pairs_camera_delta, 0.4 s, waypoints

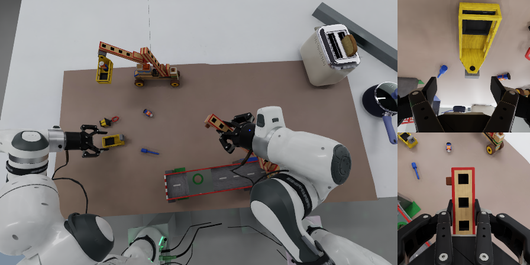R 81 -15 611, -51 -21 83, 58 -80 15, 32. L -425 40 849, 68 4 73, -21 -95 25, 78. Camera 934, 1 -23 -97

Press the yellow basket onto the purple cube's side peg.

R: position x=+6 y=-25 z=+19 rotation rx=-8.1 ry=+7.7 rz=+3.5 grip=-32 | L: position x=-1 y=-14 z=+11 rotation rx=+1.4 ry=+0.7 rz=+1.0 grip=+1
